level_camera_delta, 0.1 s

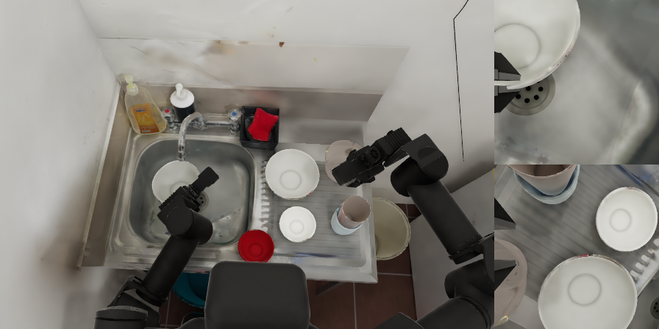R 293 1066 419, -24 97 2, -50 -14 85, 32. L -165 1258 413, 7 93 36, 69 22 -69, 5. Camera 1332, 1 92 39, 100 -1 0

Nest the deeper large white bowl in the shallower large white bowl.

R542497515496506500501 L500500500500500500495
